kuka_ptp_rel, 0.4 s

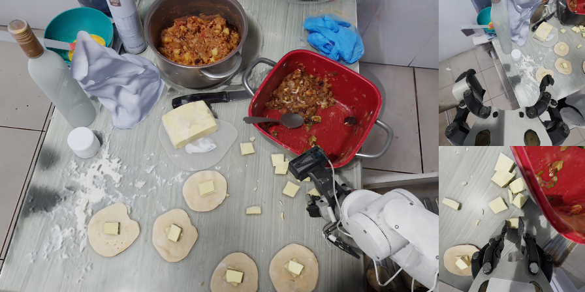R joints 19 -29 -19 -118 -1 19 52, 436 -171 21, 41 28 -87, 63 -78 5, 23. L joints 113 -29 -162 -118 -8 -18 -80, 355 440 260, 75 -31 -58, -40 -92 -3, 120. Camera 189 8 815, 39 5 -92, 12 -99 0

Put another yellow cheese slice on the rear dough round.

R: PTP_REL {A1 1.56, A2 2.09, A3 2.98, A4 -1.73, A5 0.91, A6 -0.49, A7 4.00}
R: GRIP(17.9)
